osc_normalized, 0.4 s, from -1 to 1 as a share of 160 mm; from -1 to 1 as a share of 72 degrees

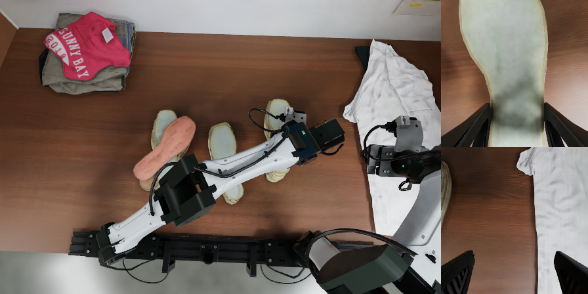R 243 -411 189, 46 2 -89, 2 -100 -1, 80. L 295 -195 92, 41 -3 -91, -12 -99 -2, 53. Camera 43 -25 810, 31 1 -95, 4 -100 0

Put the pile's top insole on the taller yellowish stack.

[0.000, 0.000, 0.000, 0.000, 0.000, 0.000, -0.68, 0.020, -0.039, 0.091, -0.023, -0.013, 0.002, -0.67]
